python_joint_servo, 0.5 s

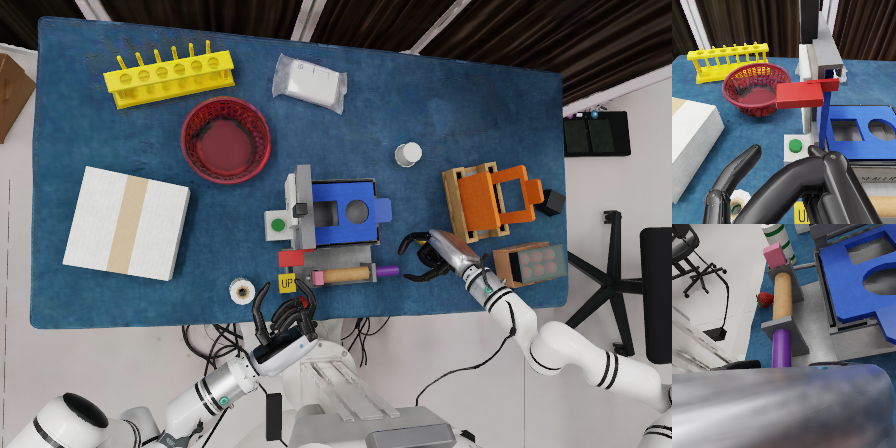R joints 31 -79 33 -115 3 39 -58, 326 -113 90, -28 80 -54, 93 7 -37, 42, tips -12 94 124, -29 127 147, -26 72 85, -38 80 64, -56 81 57. L joints -36 -85 27 -99 108 91 122, 294 155 202, 87 8 -49, 9 -100 0, 40, tips 25 93 116, 48 131 138, 41 79 83, 54 82 67, 68 86 54. Camera 348 258 949, 6 -25 -97, 0 -97 25
right.servo_j([0.535, -1.382, 0.568, -2.001, 0.044, 0.676, -1.016])
right.gripper.move(0.042)
right.move_thumb(-0.012, 0.094, 0.124)
right.move_index(-0.029, 0.127, 0.147)
right.move_middle(-0.026, 0.072, 0.085)
right.move_ring(-0.038, 0.080, 0.064)
right.move_little(-0.056, 0.081, 0.057)
left.servo_j([-0.636, -1.486, 0.476, -1.724, 1.884, 1.584, 2.121])
left.gripper.move(0.040)
left.move_thumb(0.025, 0.093, 0.116)
left.move_index(0.048, 0.131, 0.138)
left.move_middle(0.041, 0.079, 0.083)
left.move_ring(0.054, 0.082, 0.067)
left.move_little(0.068, 0.086, 0.054)

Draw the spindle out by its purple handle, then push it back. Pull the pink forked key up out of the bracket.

right.servo_j([0.364, -1.554, 0.532, -2.066, -0.331, 0.834, -1.072])
right.gripper.move(0.048)
left.servo_j([-0.698, -1.645, 0.404, -1.747, 1.703, 1.427, 2.088])
left.gripper.move(0.038)
